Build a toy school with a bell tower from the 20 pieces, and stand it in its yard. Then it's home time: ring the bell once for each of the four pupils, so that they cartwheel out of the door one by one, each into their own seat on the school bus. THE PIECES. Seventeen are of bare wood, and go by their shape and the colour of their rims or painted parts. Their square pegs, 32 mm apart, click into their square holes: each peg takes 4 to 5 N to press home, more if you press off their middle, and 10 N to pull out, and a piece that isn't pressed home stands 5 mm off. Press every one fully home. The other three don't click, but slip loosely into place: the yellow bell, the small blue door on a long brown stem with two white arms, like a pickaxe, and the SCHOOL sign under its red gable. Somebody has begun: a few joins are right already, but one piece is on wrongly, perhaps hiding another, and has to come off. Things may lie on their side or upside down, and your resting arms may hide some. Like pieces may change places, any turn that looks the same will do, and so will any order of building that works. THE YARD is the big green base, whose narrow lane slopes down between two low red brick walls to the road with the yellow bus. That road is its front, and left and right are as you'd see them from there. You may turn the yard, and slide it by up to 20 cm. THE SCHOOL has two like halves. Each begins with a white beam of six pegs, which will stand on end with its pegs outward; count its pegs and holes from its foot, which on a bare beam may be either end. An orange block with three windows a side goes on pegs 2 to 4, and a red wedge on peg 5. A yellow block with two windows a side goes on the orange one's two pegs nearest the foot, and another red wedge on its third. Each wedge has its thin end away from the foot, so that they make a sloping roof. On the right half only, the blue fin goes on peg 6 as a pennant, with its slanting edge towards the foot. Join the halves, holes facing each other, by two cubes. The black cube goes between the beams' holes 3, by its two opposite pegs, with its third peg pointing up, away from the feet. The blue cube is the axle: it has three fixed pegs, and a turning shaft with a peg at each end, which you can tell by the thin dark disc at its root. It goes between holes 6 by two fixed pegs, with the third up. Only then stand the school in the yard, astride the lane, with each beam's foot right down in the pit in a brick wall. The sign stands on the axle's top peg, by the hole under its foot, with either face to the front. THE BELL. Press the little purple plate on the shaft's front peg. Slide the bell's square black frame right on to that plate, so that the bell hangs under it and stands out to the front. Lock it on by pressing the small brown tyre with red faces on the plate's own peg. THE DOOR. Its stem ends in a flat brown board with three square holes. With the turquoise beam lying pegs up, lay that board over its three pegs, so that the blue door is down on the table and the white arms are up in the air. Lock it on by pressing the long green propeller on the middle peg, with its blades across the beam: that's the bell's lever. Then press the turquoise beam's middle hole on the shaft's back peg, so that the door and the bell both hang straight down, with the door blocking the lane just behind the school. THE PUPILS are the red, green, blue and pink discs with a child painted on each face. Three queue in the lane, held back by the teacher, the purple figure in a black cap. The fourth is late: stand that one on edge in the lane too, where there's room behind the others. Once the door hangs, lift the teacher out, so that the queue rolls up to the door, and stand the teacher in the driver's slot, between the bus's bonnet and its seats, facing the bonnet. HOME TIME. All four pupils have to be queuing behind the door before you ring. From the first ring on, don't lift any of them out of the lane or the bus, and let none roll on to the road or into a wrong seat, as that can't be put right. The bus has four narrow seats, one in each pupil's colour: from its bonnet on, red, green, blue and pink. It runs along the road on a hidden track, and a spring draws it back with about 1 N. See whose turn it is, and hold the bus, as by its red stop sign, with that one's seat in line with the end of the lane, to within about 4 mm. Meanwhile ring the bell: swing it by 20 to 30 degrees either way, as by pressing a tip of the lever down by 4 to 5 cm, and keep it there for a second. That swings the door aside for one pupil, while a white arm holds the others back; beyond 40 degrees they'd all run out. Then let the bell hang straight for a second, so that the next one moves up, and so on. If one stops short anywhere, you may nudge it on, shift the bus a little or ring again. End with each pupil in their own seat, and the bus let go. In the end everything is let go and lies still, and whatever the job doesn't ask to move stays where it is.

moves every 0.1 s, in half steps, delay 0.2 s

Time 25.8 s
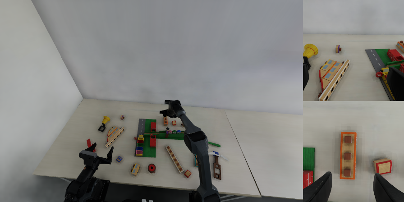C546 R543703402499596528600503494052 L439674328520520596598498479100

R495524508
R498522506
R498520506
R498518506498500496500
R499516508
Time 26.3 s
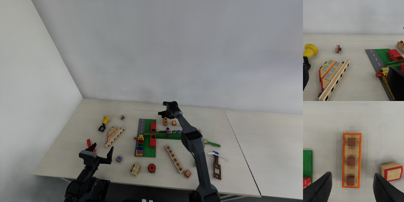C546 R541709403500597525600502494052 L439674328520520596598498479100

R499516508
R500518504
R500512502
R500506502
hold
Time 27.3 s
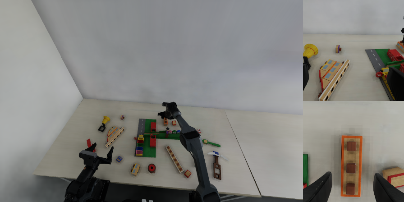C546 R541713405501597525600501494052 L439674328520520596598498479100

hold
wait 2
R498510498500498500500
R494520498500496498500
R494530502
R495536508
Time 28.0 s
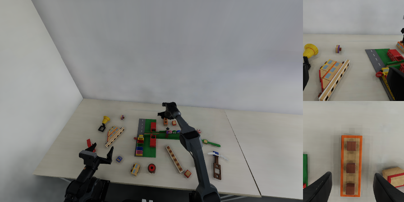C546 R541713405501597525600500494052 L439674328520520596598498479100

R499540512
R499536514
R499522514
R499516516
R499512516
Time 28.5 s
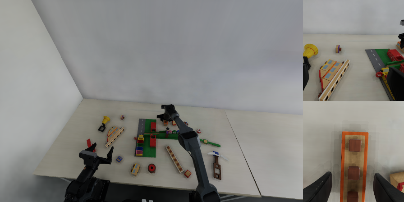C546 R540721405502597523600499495052 L439674328520520596598498479100

R499512516
R501512516
R501512514
R501512514
R503510514
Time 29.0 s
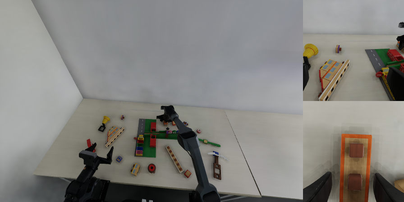C546 R540725406502597523600499496052 L439674328520520596598498479100

R503504514504500502460
R503500512506500502460
R503496512504500502463
R503496510504500502470
R503496510504500500470
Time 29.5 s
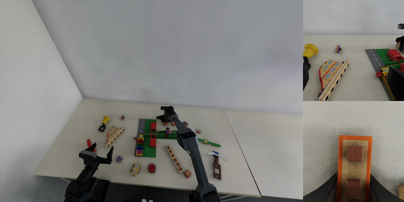C546 R540726407502597523600499496031 L439674328520520596598498479100

R505496508504500500470
R503496508
R502498506
R504498504
hold
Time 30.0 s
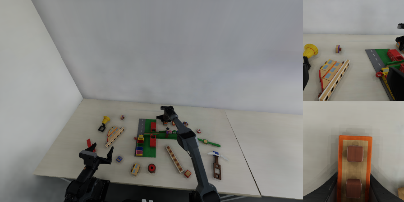C546 R540726407502597525600499496031 L439674328520520596598498479100

hold
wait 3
R500476498
R500454498
R499420486500498500490
R500392476500496500490
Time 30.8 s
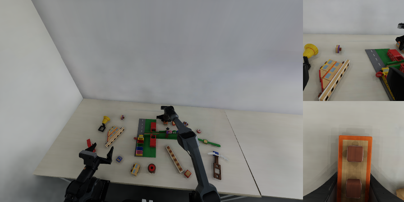C546 R540725408502597525600499495031 L439674328520520596598498479100

R503380456502492502490
R503384436500490502490
R506400415498490502490
R506408409500490502490
R505418401502488504490
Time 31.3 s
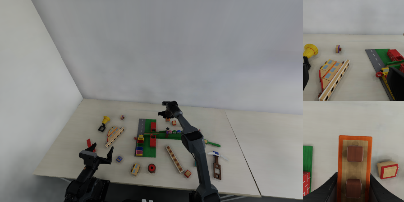C546 R542702399501596526600499500031 L439674328520520596598498479100

R505424399502486504490
R503442406502488504490
R502456412502488504490
R500468420504488504490
R498478420504488504490
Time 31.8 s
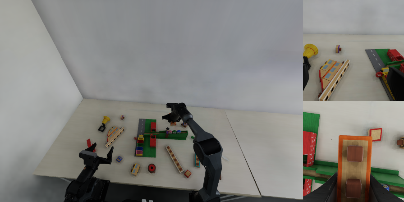C546 R547687378499596527600499506031 L439674328520520596598498479100

R498484418504486504490
R498488418504486504490
R496502418504482506490
R492514420506478506490
R489522427508478505490
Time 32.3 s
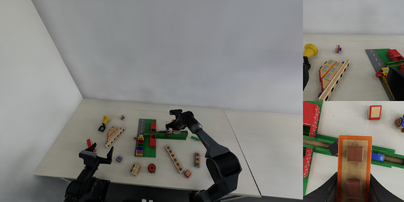C546 R550683361496595530599500514031 L439674328520520596598498479100

R485538437506476504490
R484550445504476502490
R484558449502476502490
R486562451498478500490
R491564455496482500490
